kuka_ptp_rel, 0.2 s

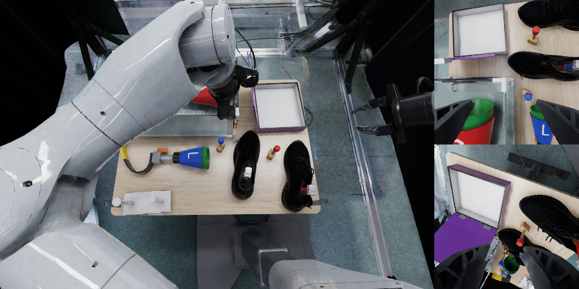R joints 48 -30 -69 -108 -140 5 -39, 411 -201 274, 21 48 -85, -92 -20 -33, 41. L joints -6 -35 3 -99 -21 37 -70, 452 159 311, 13 -26 -96, -99 3 -15, 71. Camera 165 202 792, 32 0 -95, -1 -100 0

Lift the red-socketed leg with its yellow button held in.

R: GRIP(41.7)
L: PTP_REL {A1 -1.97, A2 -0.66, A3 1.26, A4 1.47, A5 2.31, A6 1.11, A7 -1.51}
L: GRIP(72.5)
